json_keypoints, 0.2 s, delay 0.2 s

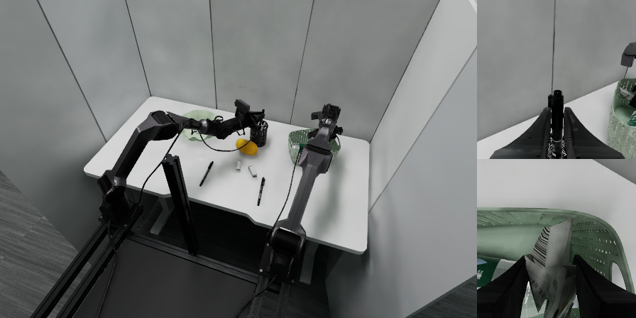R 582 -359 65, 31 -3 -95, 39 -91 15, 40. L 545 -77 166, 81 -57 -13, -57 -82 3, 11. Camera -412 -293 945, 64 21 -74, 32 -95 0
{"right": {"points": [543.9, -356.3, 178.9, 569.9, -332.1, 60.4, 593.1, -386.6, 69.5]}, "left": {"points": [448.1, -8.7, 181.2, 536.5, -89.9, 166.2, 554.3, -64.5, 165.4]}}

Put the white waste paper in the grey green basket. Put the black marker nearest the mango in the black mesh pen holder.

{"right": {"points": [544.1, -354.2, 176.5, 568.9, -331.4, 57.9, 590.8, -382.8, 66.0]}, "left": {"points": [449.5, -7.3, 157.7, 539.6, -86.7, 145.6, 554.5, -65.5, 144.8]}}
